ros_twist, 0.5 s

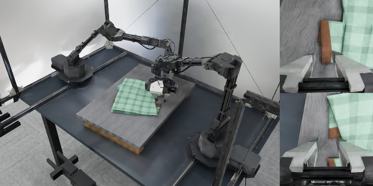R 36 -146 130, 0 -3 -100, -42 91 -3, 31. L 167 -74 124, -36 -19 -91, -52 85 3, 29. Camera -827 -729 989, 60 50 -62, 64 -77 0

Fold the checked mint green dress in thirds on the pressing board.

right_twist: {linear: {x: -0.001, y: -0.001, z: 0.000}, angular: {x: 0.00, y: 0.00, z: 0.00}}
right_gripper: {position: 0.030}
left_twist: {linear: {x: 0.000, y: 0.000, z: 0.000}, angular: {x: 0.01, y: 0.00, z: 0.01}}
left_gripper: {position: 0.028}
